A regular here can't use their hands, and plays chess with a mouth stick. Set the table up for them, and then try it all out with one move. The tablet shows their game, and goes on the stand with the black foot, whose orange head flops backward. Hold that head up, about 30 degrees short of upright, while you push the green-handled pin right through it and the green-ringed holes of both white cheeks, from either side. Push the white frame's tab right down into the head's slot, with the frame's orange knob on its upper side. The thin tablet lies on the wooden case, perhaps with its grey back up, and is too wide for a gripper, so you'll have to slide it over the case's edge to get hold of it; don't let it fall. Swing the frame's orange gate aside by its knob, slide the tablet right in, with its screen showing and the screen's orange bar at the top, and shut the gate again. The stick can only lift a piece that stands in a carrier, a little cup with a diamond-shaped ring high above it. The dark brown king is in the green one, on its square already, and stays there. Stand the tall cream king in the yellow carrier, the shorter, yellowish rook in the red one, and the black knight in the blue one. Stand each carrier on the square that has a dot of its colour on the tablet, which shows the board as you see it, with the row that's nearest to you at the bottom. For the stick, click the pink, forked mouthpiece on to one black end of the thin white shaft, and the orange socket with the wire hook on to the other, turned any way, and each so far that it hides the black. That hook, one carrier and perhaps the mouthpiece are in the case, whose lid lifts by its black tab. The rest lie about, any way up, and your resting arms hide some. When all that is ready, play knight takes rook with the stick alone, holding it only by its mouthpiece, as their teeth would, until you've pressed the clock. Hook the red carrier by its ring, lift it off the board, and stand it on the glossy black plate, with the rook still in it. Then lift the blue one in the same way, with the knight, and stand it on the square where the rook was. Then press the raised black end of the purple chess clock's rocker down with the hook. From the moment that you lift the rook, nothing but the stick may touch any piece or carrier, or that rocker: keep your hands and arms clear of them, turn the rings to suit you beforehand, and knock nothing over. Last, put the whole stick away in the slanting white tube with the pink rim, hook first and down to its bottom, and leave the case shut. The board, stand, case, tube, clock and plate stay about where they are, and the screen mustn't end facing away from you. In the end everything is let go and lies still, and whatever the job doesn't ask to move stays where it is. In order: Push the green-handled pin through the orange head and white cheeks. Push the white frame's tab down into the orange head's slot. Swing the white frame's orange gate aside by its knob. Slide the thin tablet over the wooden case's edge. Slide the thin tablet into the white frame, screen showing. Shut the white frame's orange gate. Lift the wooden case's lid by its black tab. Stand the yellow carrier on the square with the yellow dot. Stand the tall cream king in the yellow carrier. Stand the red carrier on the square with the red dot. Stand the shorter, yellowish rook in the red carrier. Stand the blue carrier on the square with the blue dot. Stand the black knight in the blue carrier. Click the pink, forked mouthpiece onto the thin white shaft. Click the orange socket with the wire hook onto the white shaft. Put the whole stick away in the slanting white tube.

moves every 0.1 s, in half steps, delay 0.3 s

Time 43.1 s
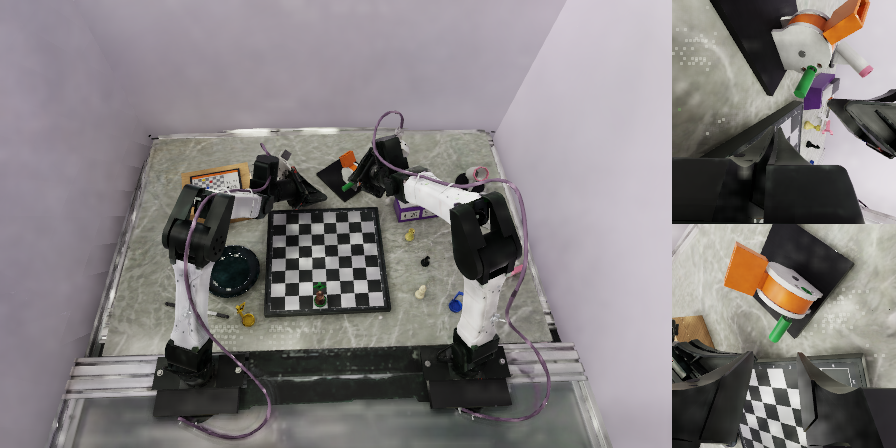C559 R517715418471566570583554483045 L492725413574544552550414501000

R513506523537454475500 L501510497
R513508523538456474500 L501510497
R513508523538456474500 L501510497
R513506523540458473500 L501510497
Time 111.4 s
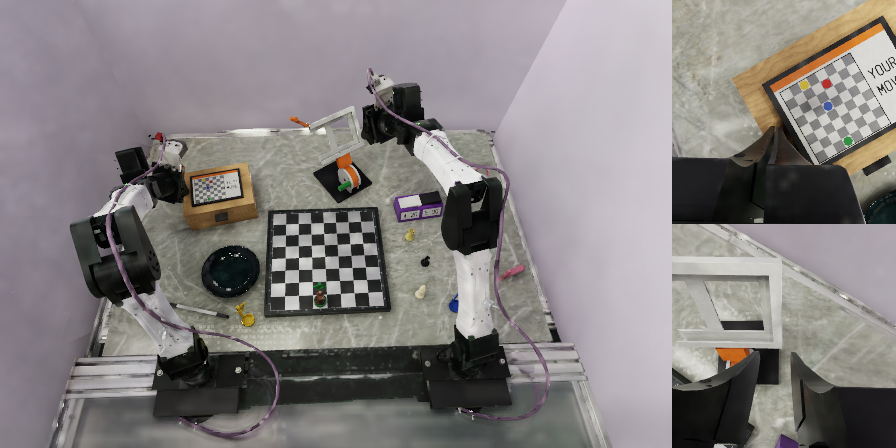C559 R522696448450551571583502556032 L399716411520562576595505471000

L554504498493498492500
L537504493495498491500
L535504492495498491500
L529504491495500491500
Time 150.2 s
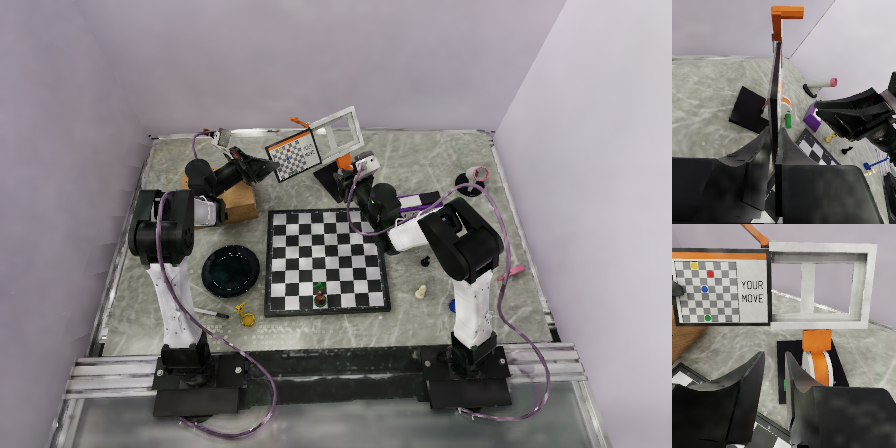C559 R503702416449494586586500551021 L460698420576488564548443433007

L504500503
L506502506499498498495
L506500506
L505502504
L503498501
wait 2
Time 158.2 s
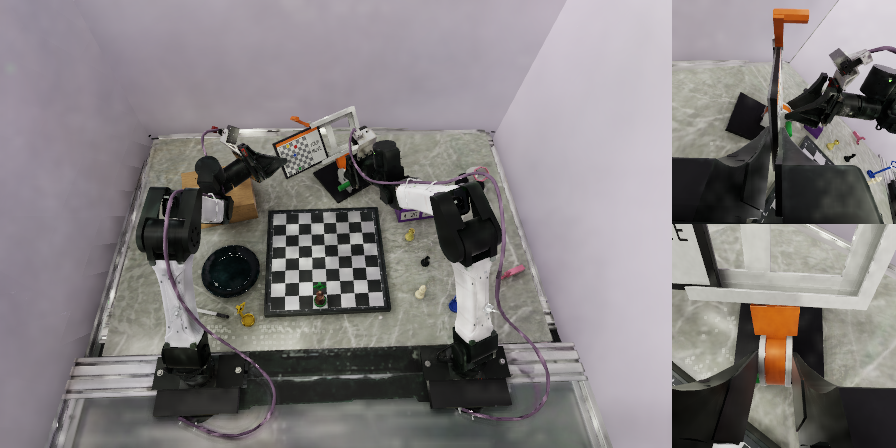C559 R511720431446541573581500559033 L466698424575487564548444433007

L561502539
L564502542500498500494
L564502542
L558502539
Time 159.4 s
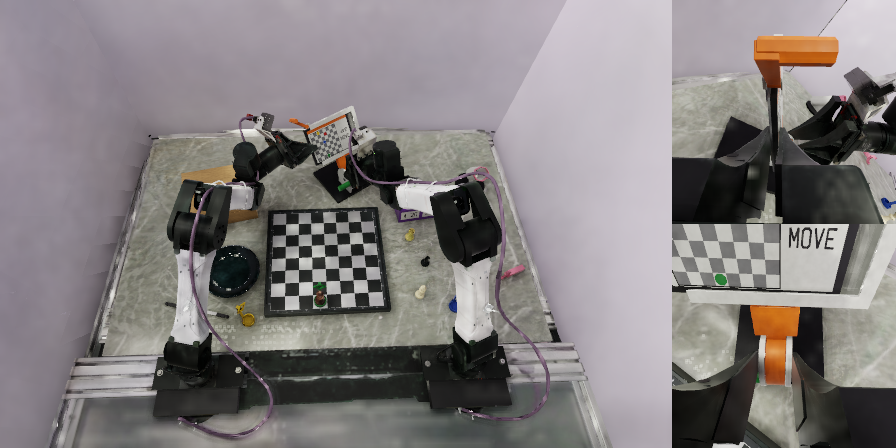C559 R511720432446541574581500559033 L485699437575485565548444432007

L521500513
L515500510
L511500508
L510500506
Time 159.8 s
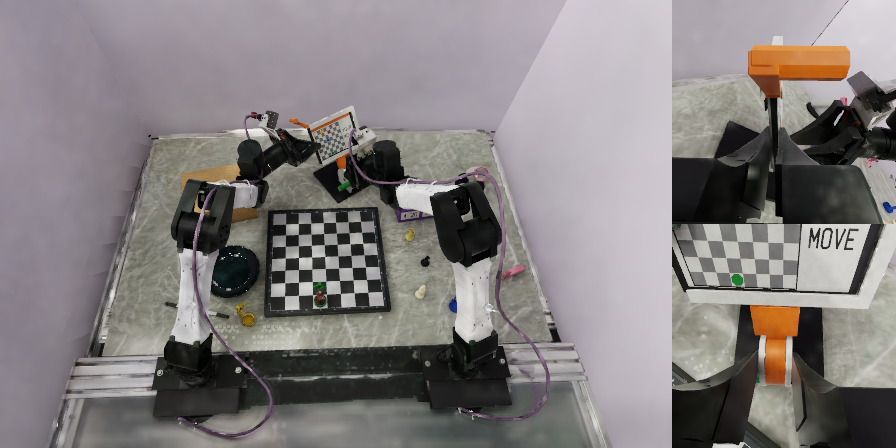C559 R511720432446541574581500559033 L488699439575486565548444432007

L507500505
L509500504
L509500504
L506500503
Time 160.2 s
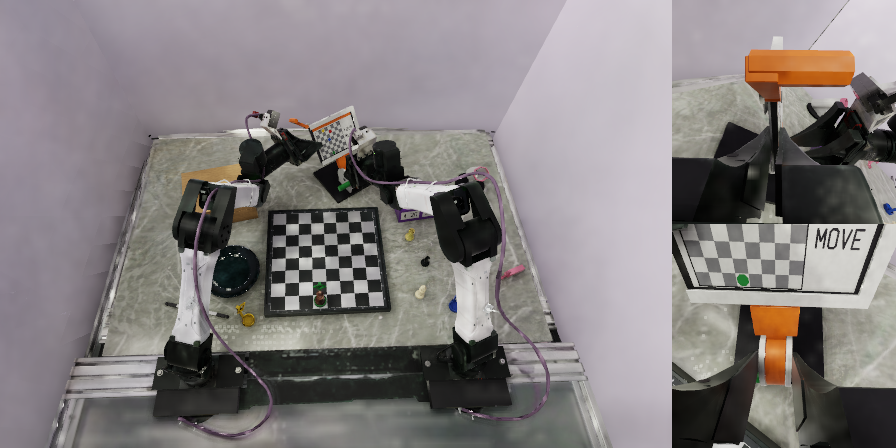C559 R511720432446541574581500559033 L489699439575486565548444433007

hold
hold
hold
hold
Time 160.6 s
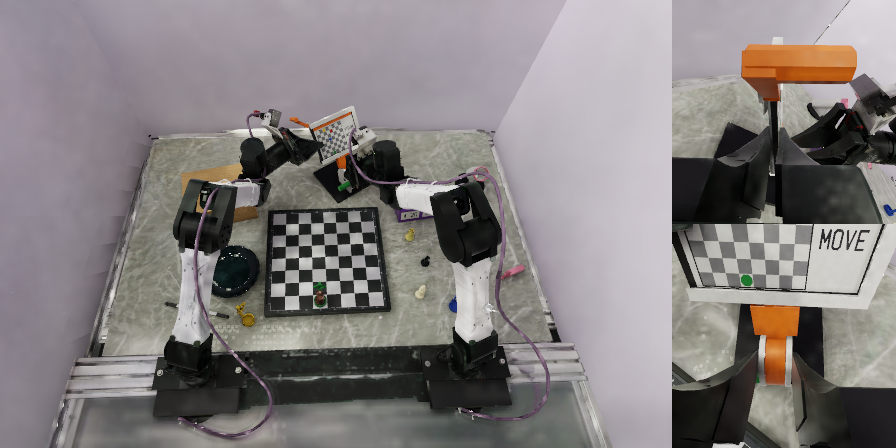C559 R511720432446541574581500559033 L489699440575487565548444433007

L506500503
L510500506
L510500506
L506500503
R496502497 L505500502
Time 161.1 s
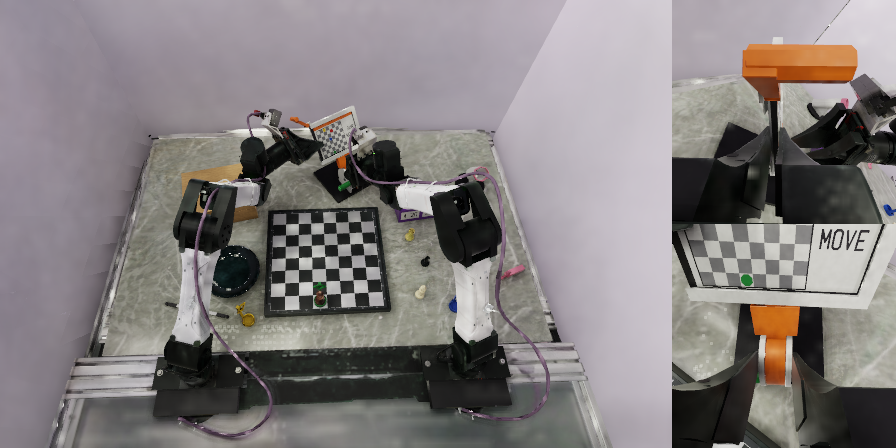C559 R511720432447541574581500558033 L489699440575487565548444433007

R496502497
R496502497
R496502497
R496502497
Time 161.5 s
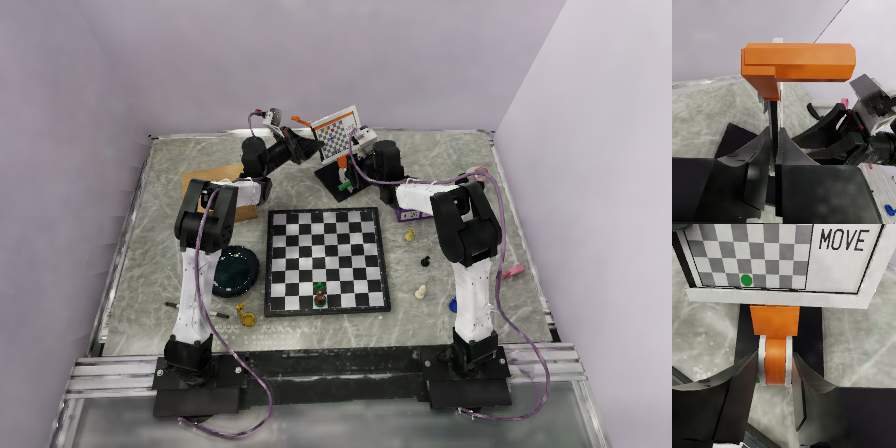C559 R512720432448541575582500557033 L490699440575486564548444432007

R496502497
R496502497
R496502497
R496502497
R496502497
R496502497
R496502497
R502502499500500500490 L497500502
R506502503 L493500504
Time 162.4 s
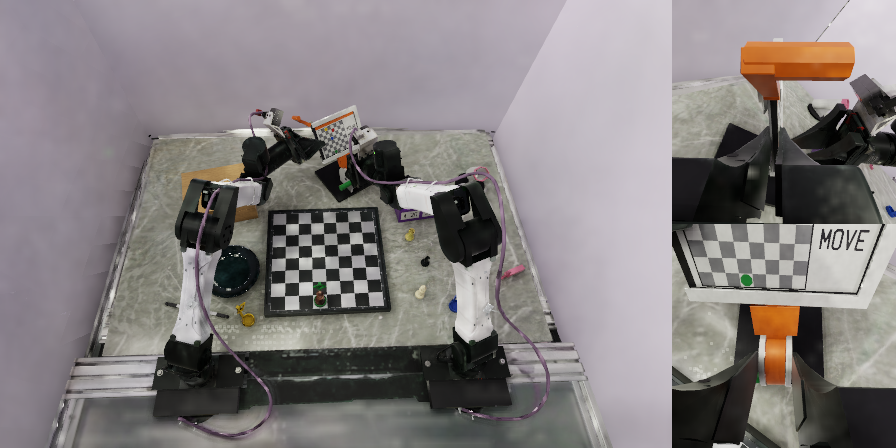C559 R512720432448541575582500557033 L490699440575486565548444432007

R508502502 L492500502
R508502502500502500520 L492500502500498500540
R506502503500502500520 L492500502500498500540
R505502502500502500519 L491502500500500500537
R508494510503504501500 L484506500497502499505
R509486516508506502500 L476506502
R509486516508508502500 L479506500
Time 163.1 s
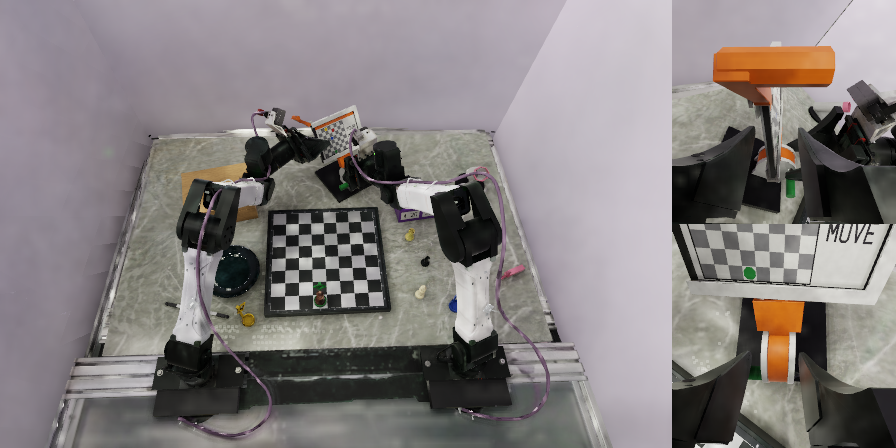C559 R512722431447544572581501559051 L492698441574485566549445433045

R509486516508508502500 L483506498
R509486516508506502500 L485506497
R507488512506506503500 L491506496
R505490509505504502500 L499506494
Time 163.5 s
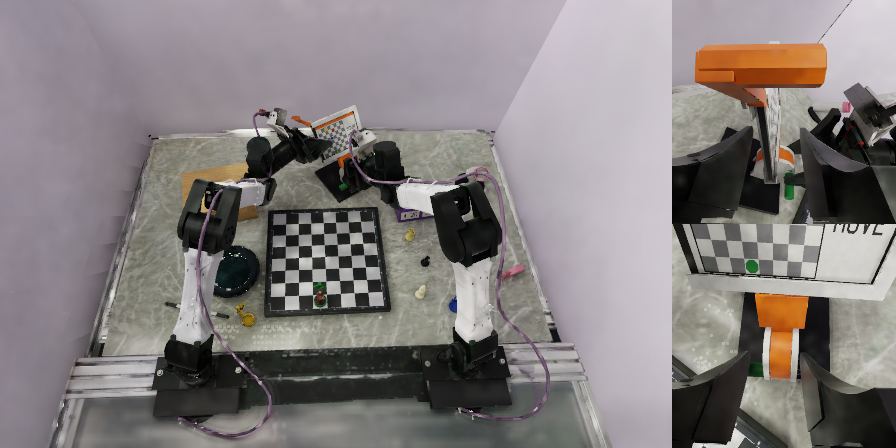C559 R512722430446545572580501559052 L492698441574485566550445433048

R503496505 L505508493
L506506494
L504508495
L503508496
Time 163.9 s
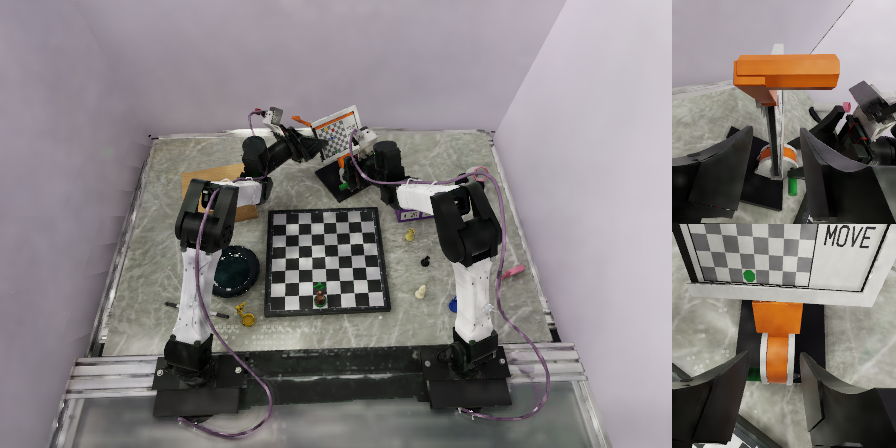C559 R512721432447542574581500558052 L490698441574485566549445432048

L503508496
L503508496
L502506499
hold
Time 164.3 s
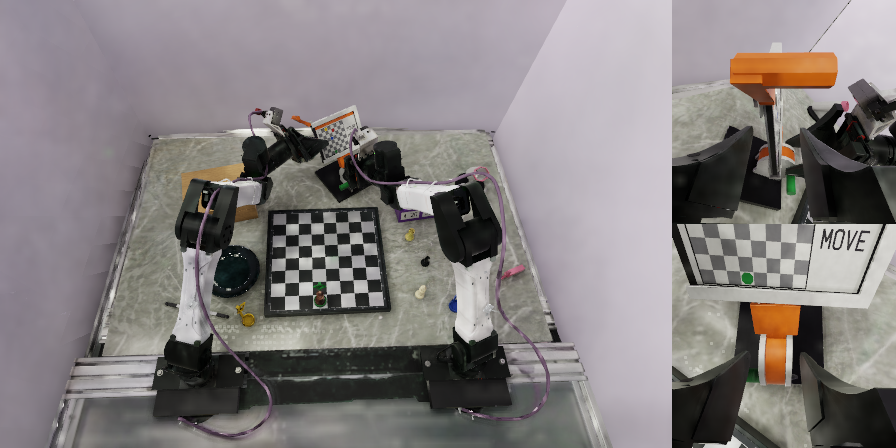C559 R512720432448541574582499558052 L490698441574485565548445432048

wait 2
R510492481 L483502486
R524482464 L466504471
R538468445497500499500 L447506454
R548440434500502500500 L431482449
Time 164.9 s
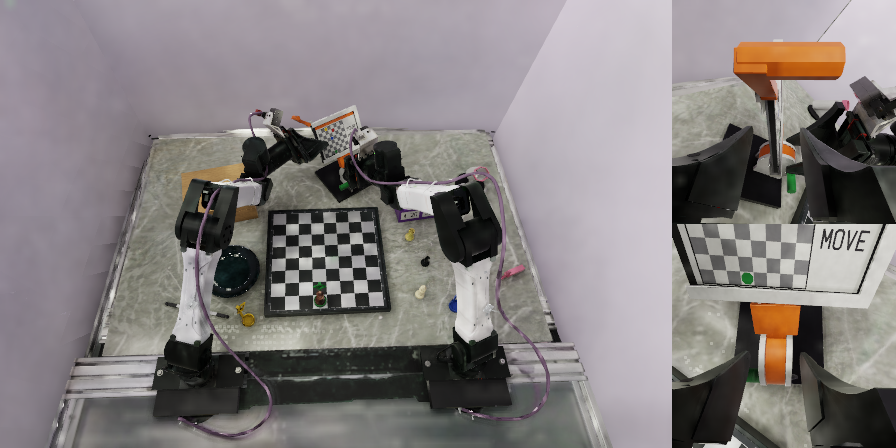C559 R512721432448541574582500558052 L490699440574486565548444433048

R540448448 L443442468515500498500
R542442456497506499500 L455410481526498506500
R546438459495510498500 L473404488532496517500
R550446454492514498500 L478420485530496520500
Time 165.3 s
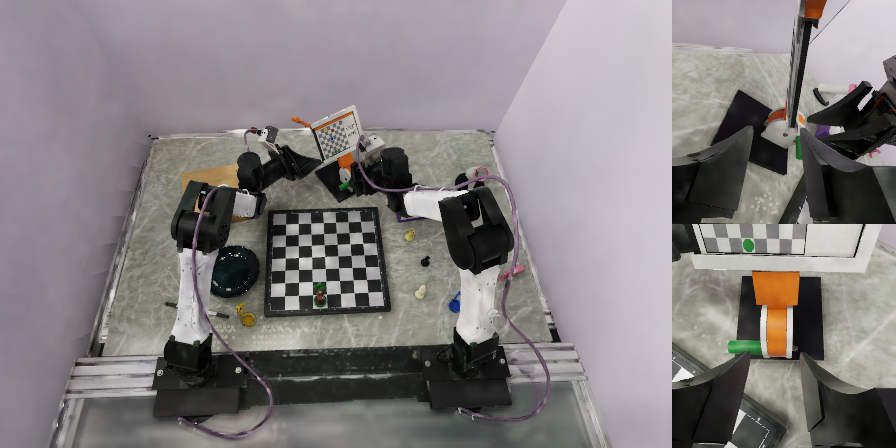C559 R518720424449543574583500556052 L484711433574494567550439438048

R560440448491518496500 L481432490529492527500
R566438450489520497500 L485444497526490531500
R563450449487520498500 L486460499522490531500
R567452447486522496500 L485460502521488534490
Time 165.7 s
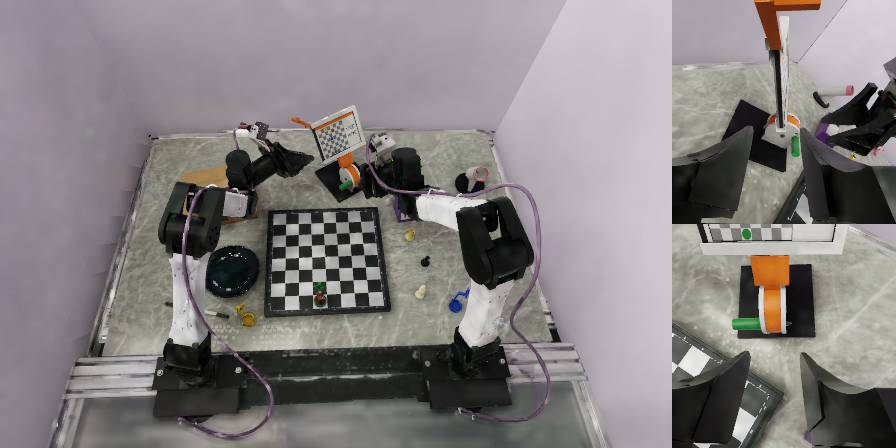C559 R524713418452545575585500553052 L480701431574489567553448433048

R568456442484522495500 L484458504522486536490
R565464444484520495500 L484460504518486533492
R546476456487516498500 L481454506521484538491
R527490471490510499500 L480454504523484542492
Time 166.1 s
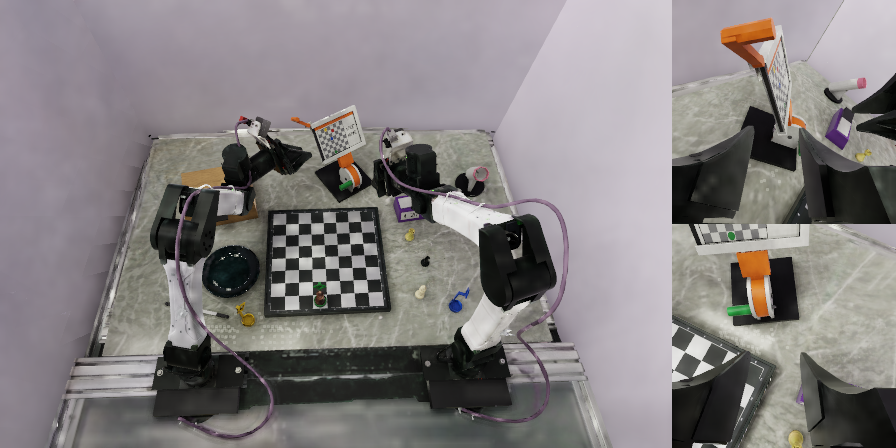C559 R533705413460548578589501545052 L479697430574492567561463430042

R512504480490506499500 L481452503524484548487
R509506483493504499500 L483448503525486550492
R507500487 L485446502526486552487
R505498488 L484442504527488553492
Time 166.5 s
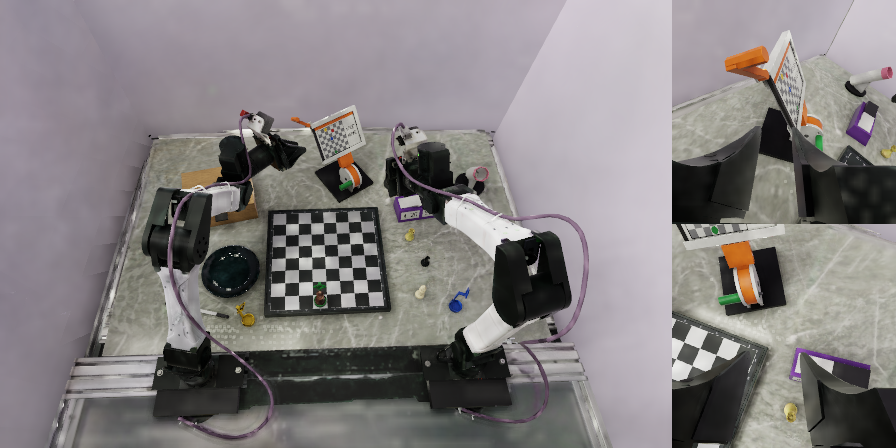C559 R539700409466551579592501539052 L476692431570498571569480431030

R504494491 L483436507528488555488
R502490495 L482430508528490555493
R501488497 L481428506528492555492
R500492500 L481428503527494556500
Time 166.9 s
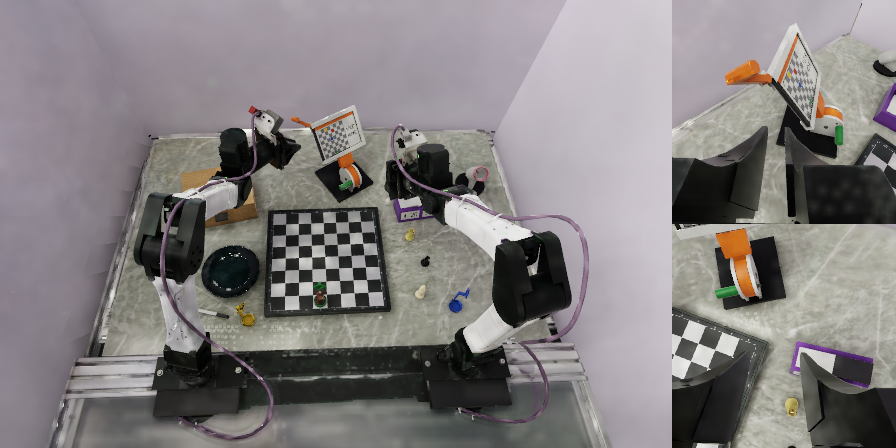C559 R540702407467554578593502538052 L474690431567507574574502433015

L480432502527496556493
L481432499525496557500
L482432496524498555500
L481430495524500555500
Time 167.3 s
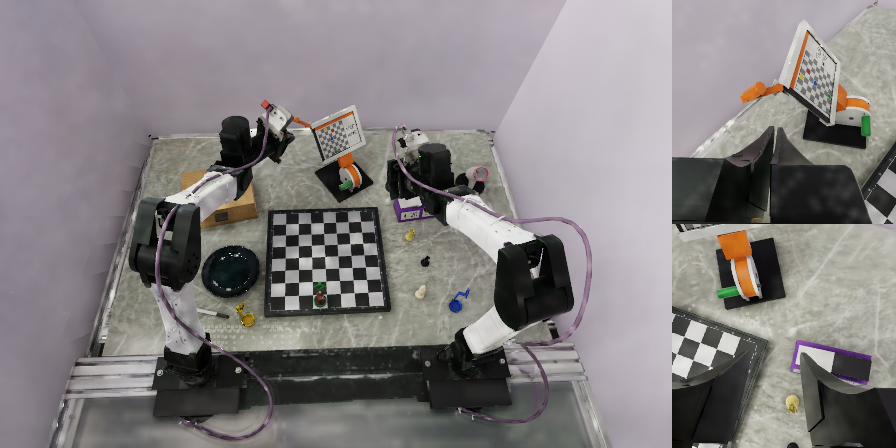C559 R540701407467553578593502537052 L473684432563514576572527436001

L481428495522500556500
L480428493523502558500
L480426493523504558500
L481428490520506557500
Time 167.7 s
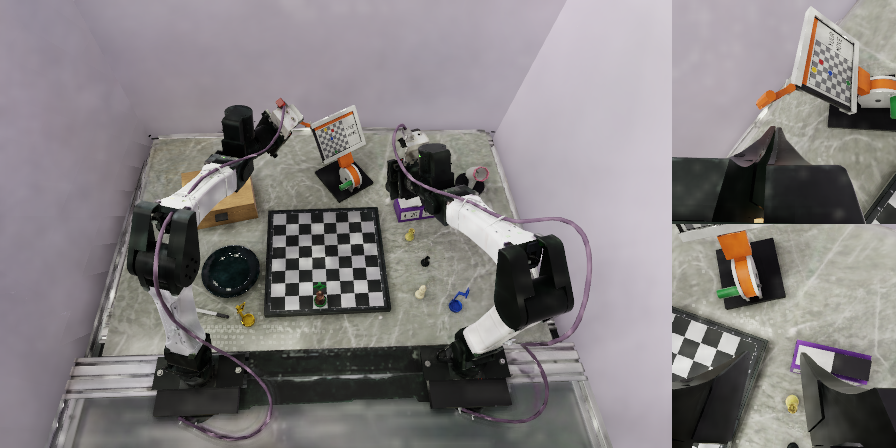C559 R540701407467553578593502537052 L471680433558523578562549439000

L483430494520506557500
L486432496520506557500
L497450506515504544500
L506472515511502533500
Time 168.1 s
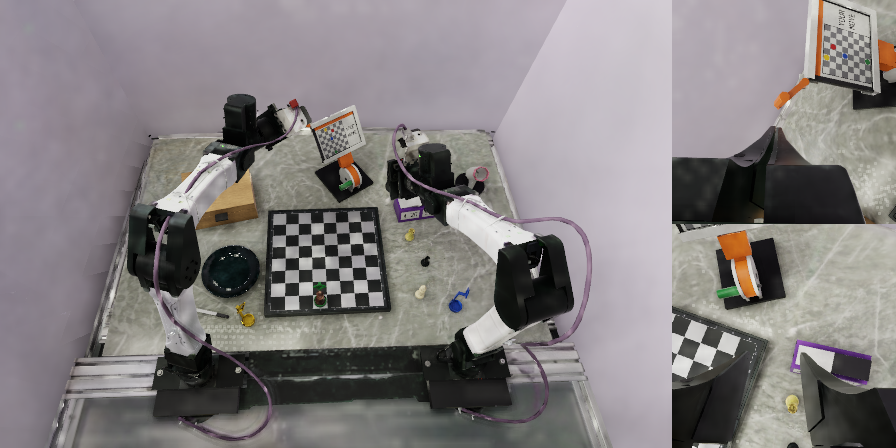C559 R540701407467553578593502537052 L469674434554531578545568442000

L510494522505502522500
L509512525500500516500
L509514520498500513500
L509500516500500509500
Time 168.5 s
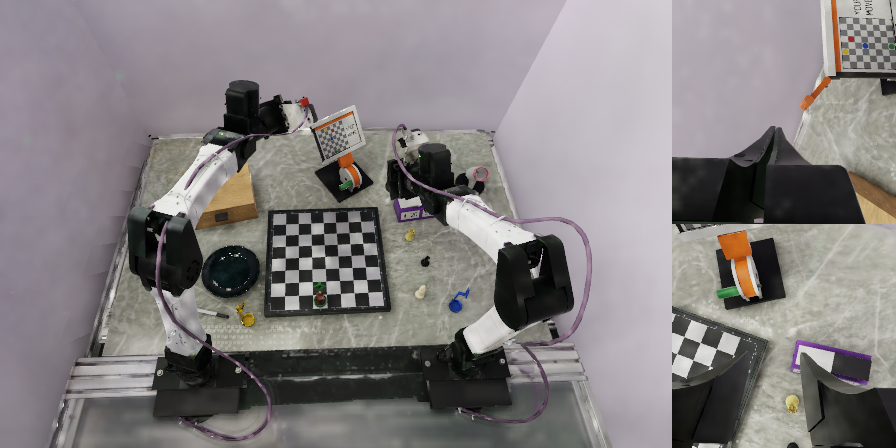C559 R540701407467553578593502537052 L470666435550533580530580448000

L510486515504500507500
L512482514504500507500
L513486516503500505500
L510490510
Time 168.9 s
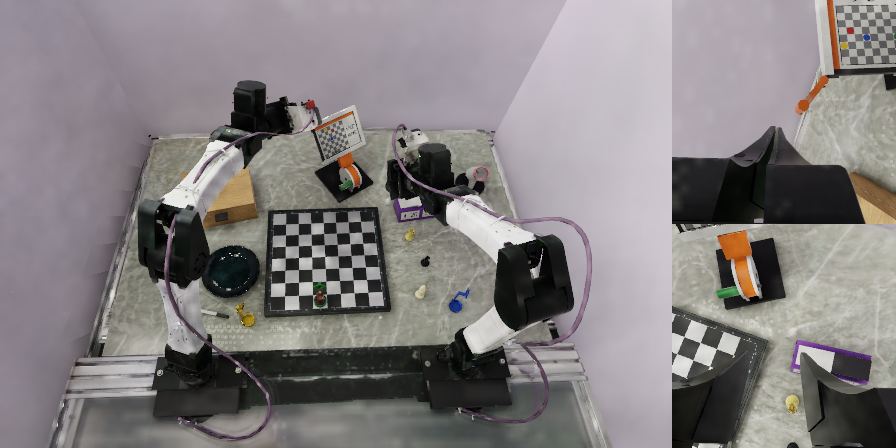C559 R540701407467553578593502537052 L471671438549537579526580446000

L506492506
L503488501
L502484499
L502482499
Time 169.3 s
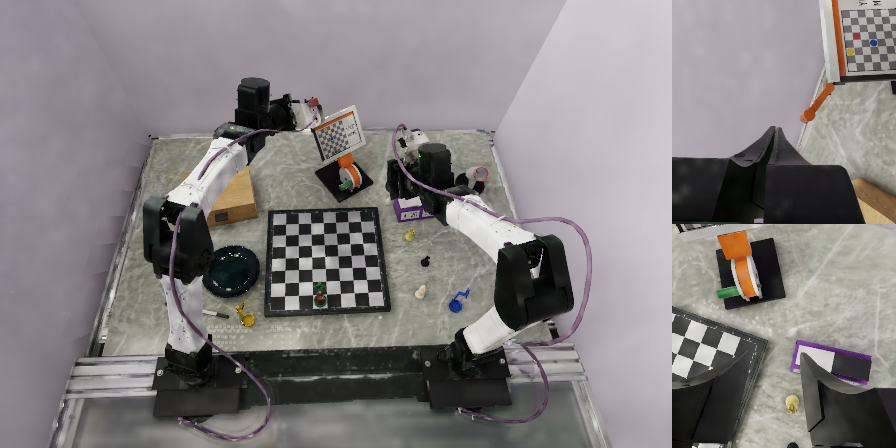C559 R540701407467553578593502537052 L472671441549536579525581447000

L503482501
L503484501
L503492498
hold
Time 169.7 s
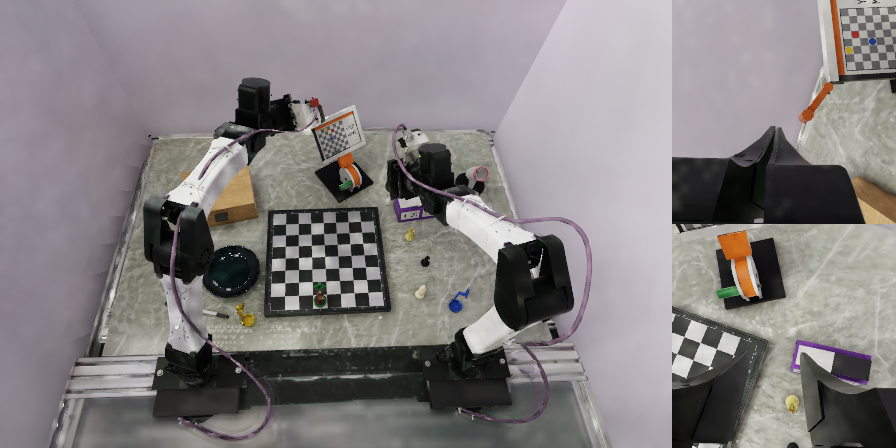C559 R540701407467553578593502537052 L472671441548537579525581447000

L499508498
L498506501
L498504501
hold
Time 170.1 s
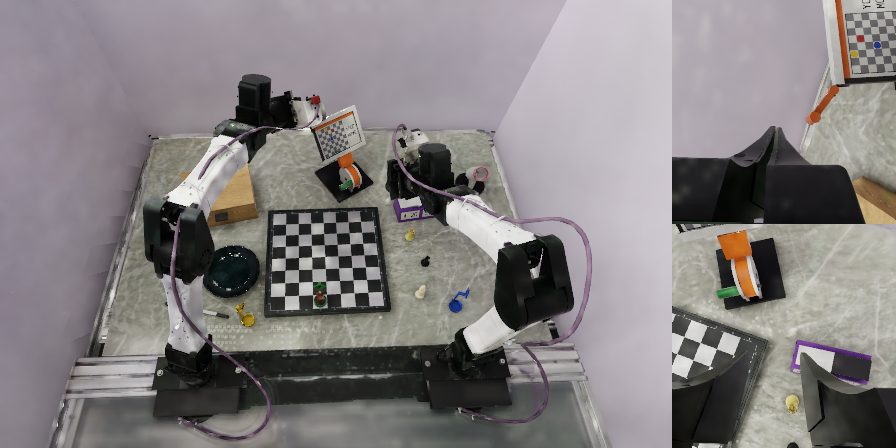C559 R540701407467553578593502537052 L473668441548536580524582448000

hold
hold
hold
L512512518502500499500
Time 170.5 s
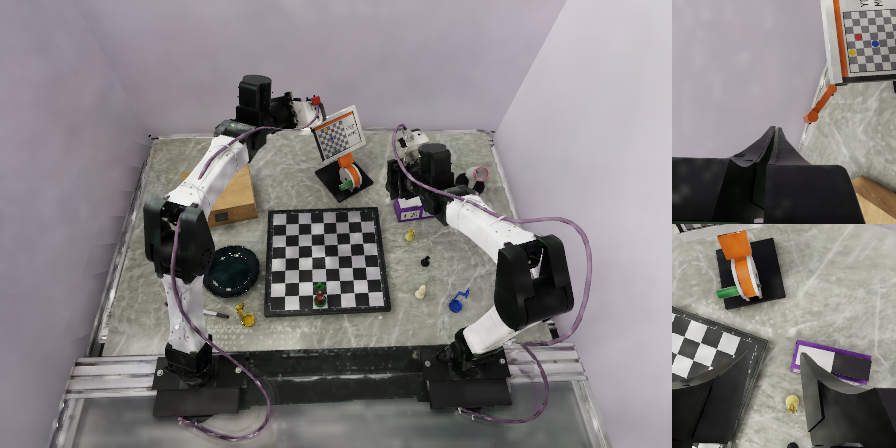C559 R540701407467553578593502537052 L473669441548537580524582448000

L528522537503502496500
L537534550504502495500
L543534554506504494500
L531520531510496490500
L516500512515490485500
L502488492517482481500
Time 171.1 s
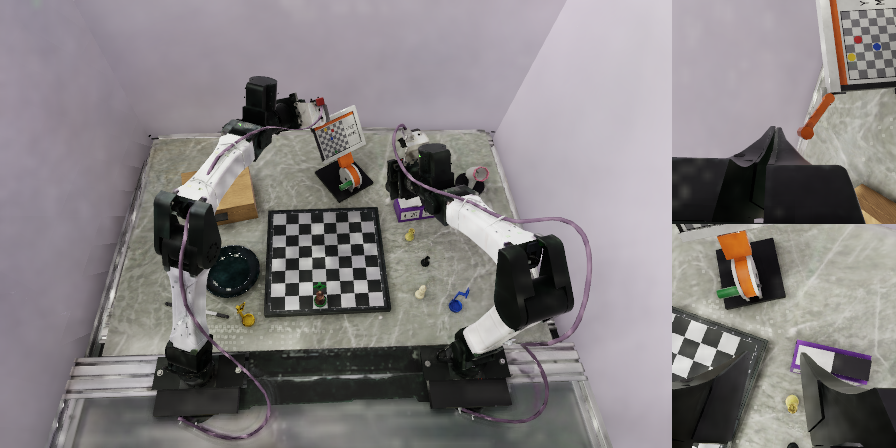C559 R540701407467553578593502537052 L475676446548539578523581446000

L493492479516476480500
L490476474517472477500
L487446477525470475500
L486430483528468473500
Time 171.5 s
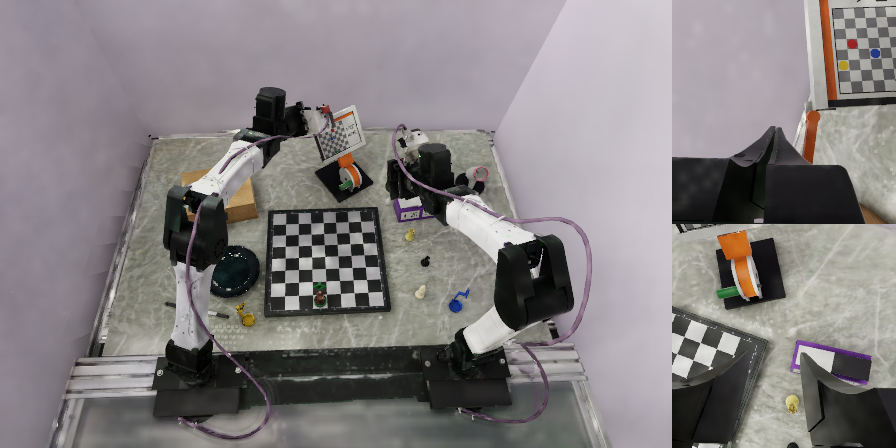C559 R540701407467553578593502537052 L477685448546538581526581447000

L486434483527466471500
L486442483525466470500
L488450482523466471500
L487456480523466471500
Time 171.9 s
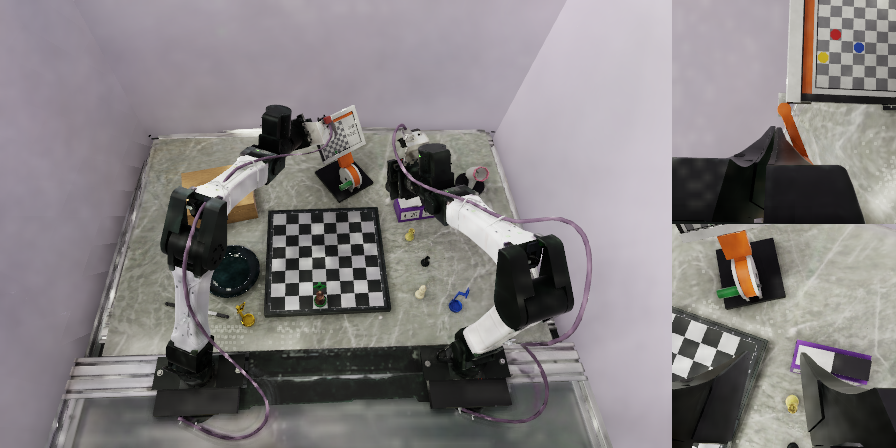C559 R540701407467553578593502537052 L476689445537533587537581454000

L488458479522466470500
L488458479520466470500
L489456481520466470500
L490460483519468469500
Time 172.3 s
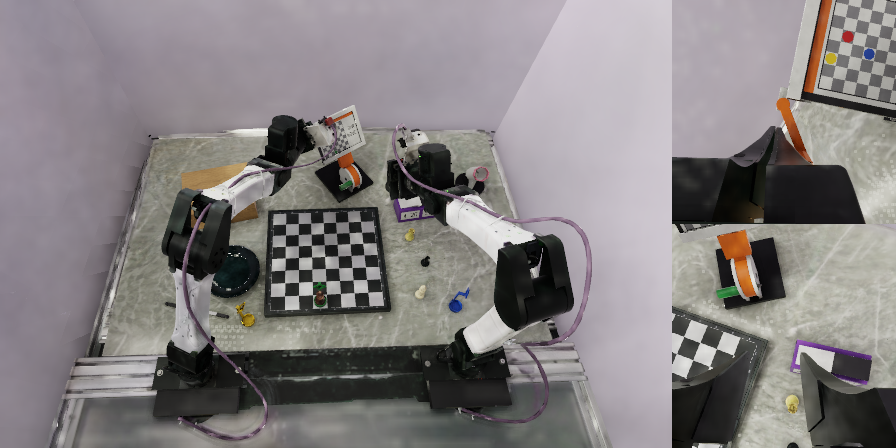C559 R540701407467553578593502537052 L476690443528526592547580463000

L492468482519468469500
L490478483517466468500
L491484484515466469500
L494494485513466470500
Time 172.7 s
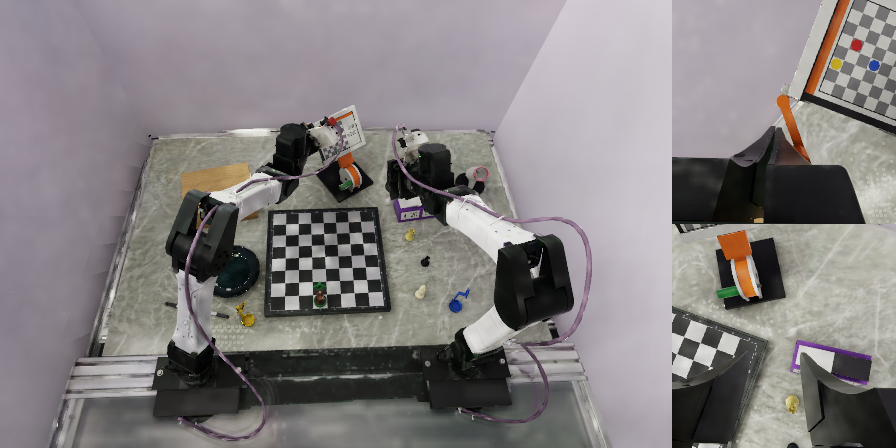C559 R540701407467553578593502537052 L476690441515519597559577476000

L495506487511468471500
L497516490509468470500
L498516492509468470500
L502510495510468469500
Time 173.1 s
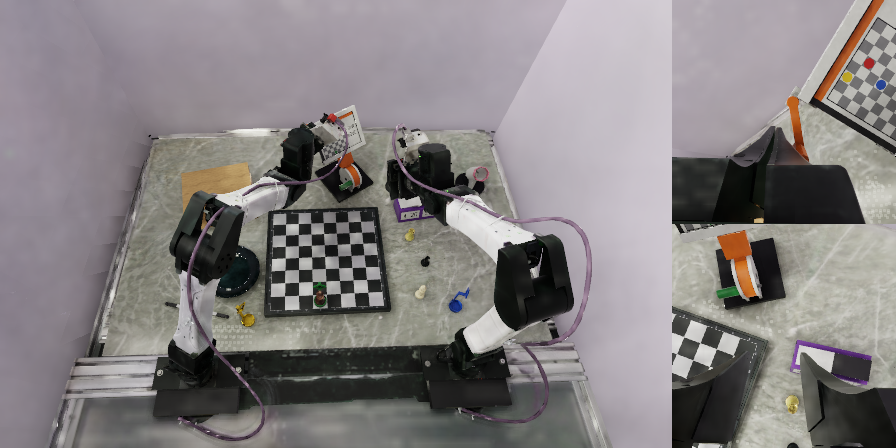C559 R540701407467553578593502537052 L476688438504513599569571489000

L505500497512468468500
L508492498514468467500
L508492498513468465500
L508494498511470466500
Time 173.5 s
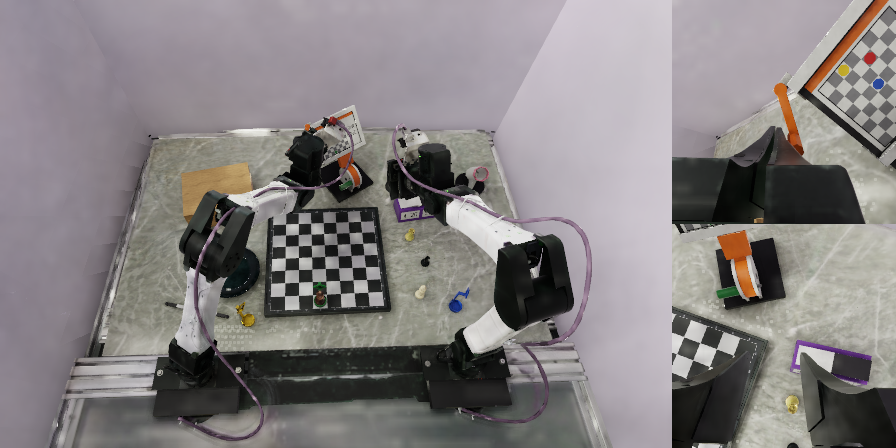C559 R540701407467553578593502537052 L477693437491512599576565499000

L508500498509470467500
L508506498506472469500
L510512497504472470500
L510514497503472469500
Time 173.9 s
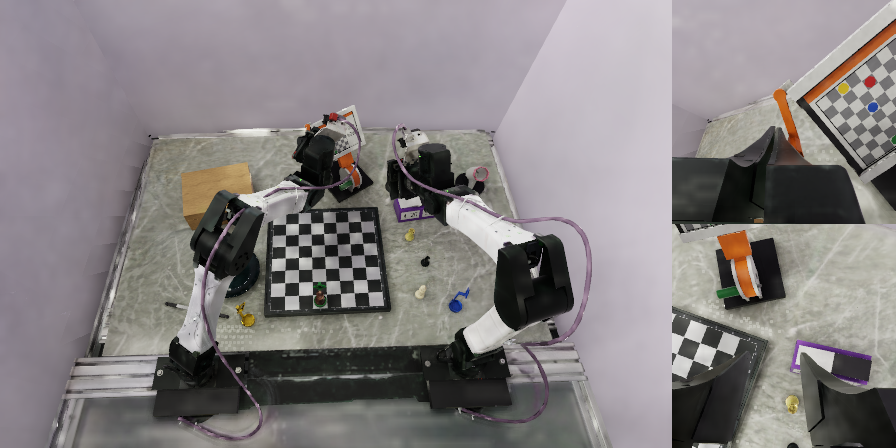C559 R540701407467553578593502537052 L479693437479509597583554513000

L509514495503472469500
L510512497502478474500
L511512499501482481500
L507510496500488488500
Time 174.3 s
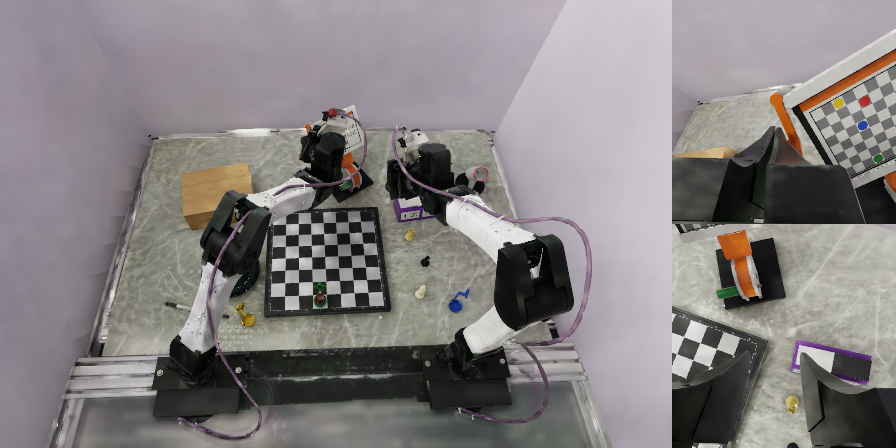C559 R540701407467553578593502537052 L481694438470509595587545523000

L507510496500492491500
L507512496499498494500
L509510495
L510510497
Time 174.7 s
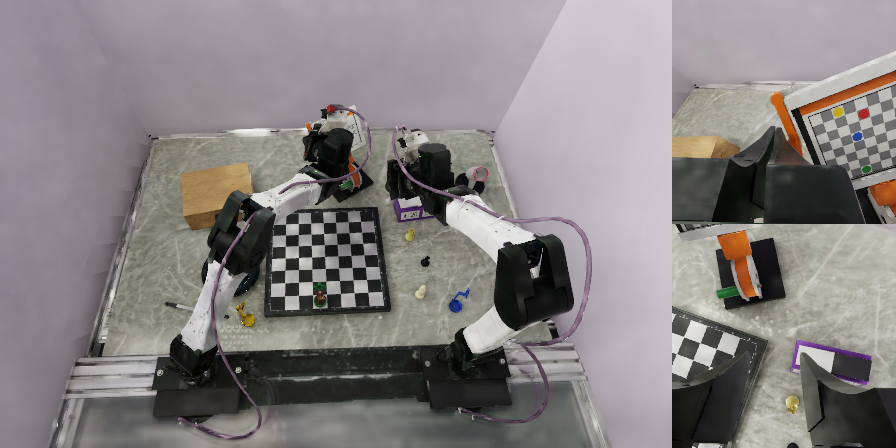C559 R540701407467553578593502537052 L481694438461511592588535533000

L510510497
L508508498
L508508498
L508506498
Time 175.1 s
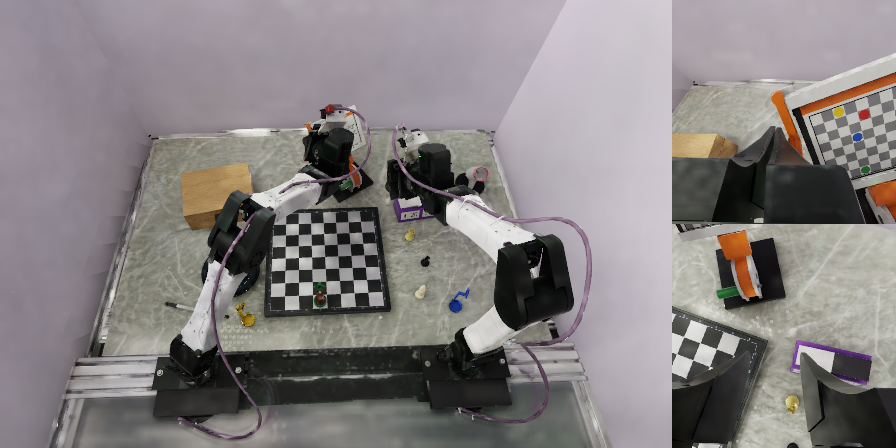C559 R540701407467553578593502537052 L481694438460511591588534534000

L506504499
L504504500
L504504500
L504504500
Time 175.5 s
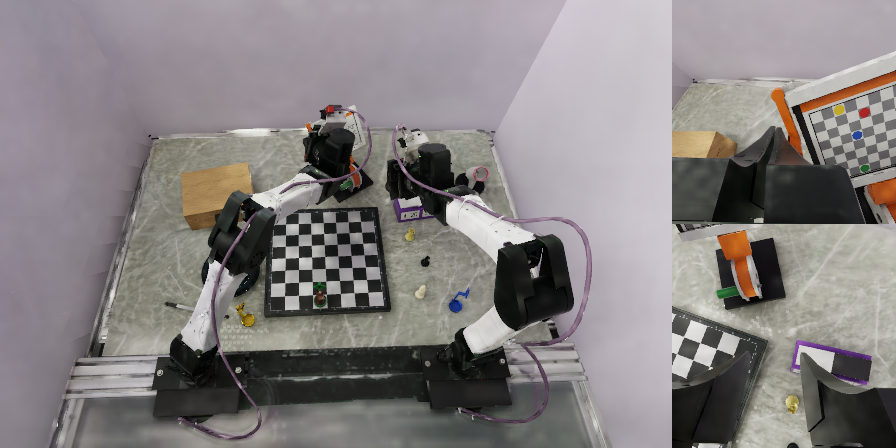C559 R540701407467553578593502537052 L481695438460512591588533535000

L504504500
L504502500
L504502500
L504504500
L504502500
L503502501
L503502501
L503502501
L497502486
L491500471
L498498444
L509482422
L494454412505498493500
L468428413510492485500
L422424429510486481514
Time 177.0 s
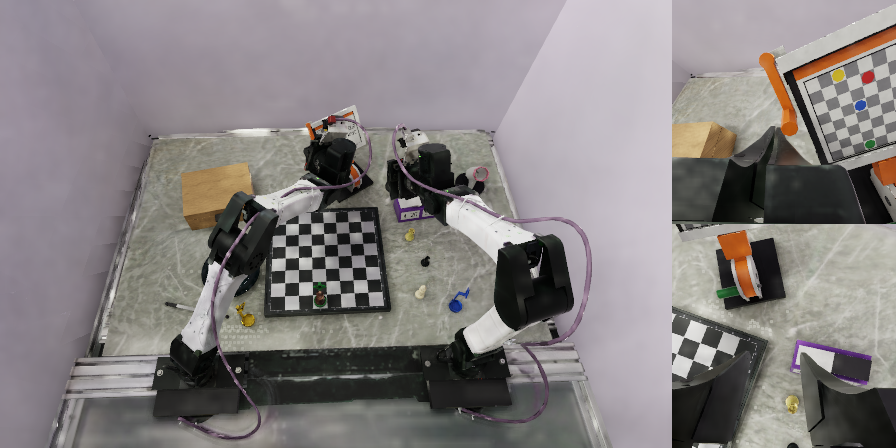C559 R540701407467553578593502537052 L483703433462516591587539529000

L394440445507484480506
L382464456504484482506
L378484458500484484505
L381488459497486483511
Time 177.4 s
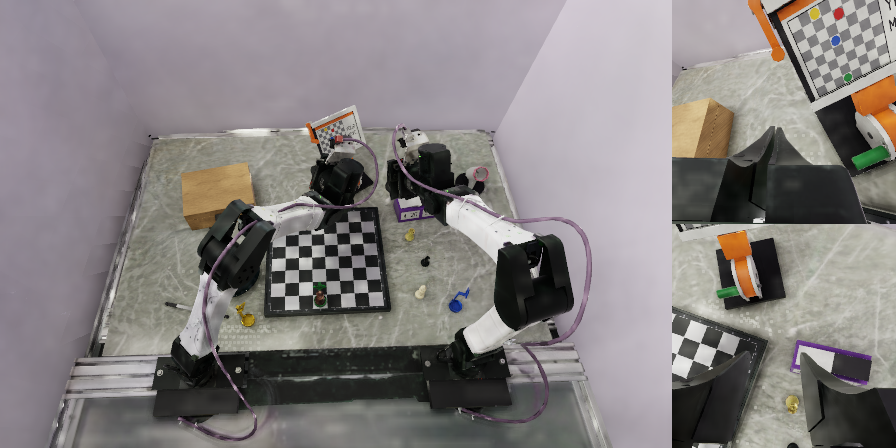C559 R540701407467553578593502537052 L486702419469520593590537522005

L394484461499488482508
L396480457499490482512
L395482455499490482511
L396486457497488483509
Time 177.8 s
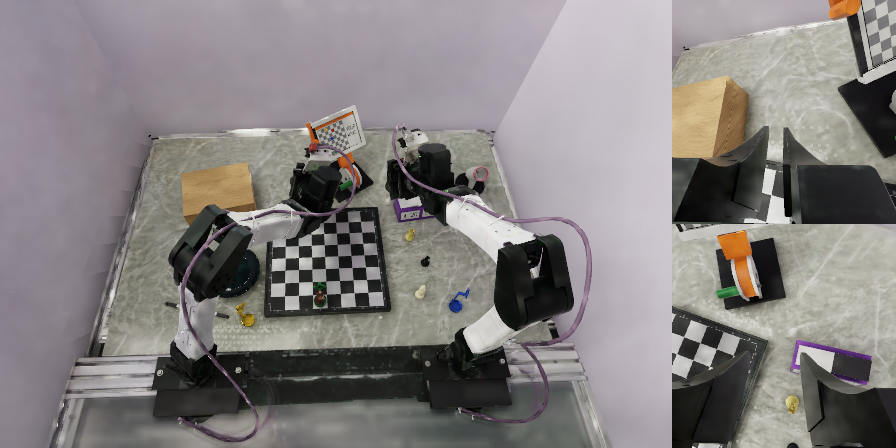C559 R540701407467553578593502537052 L473705411469527591592534521014

L395490455497488481512
L395492455495488482512
L399496453495488482508
L398498452495488482512
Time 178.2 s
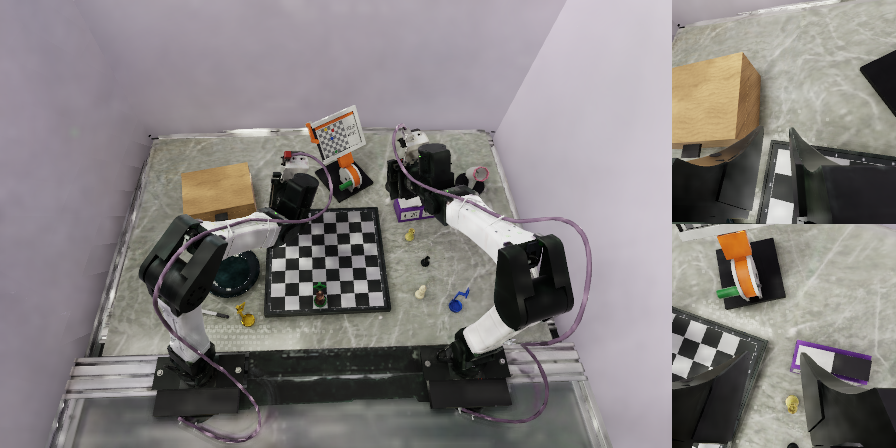C559 R540701407467553578593502537052 L463707404471534590594528519027

L399502451495490482512
L404504450493490483509
L403504449495488482509
L407502451494488481508
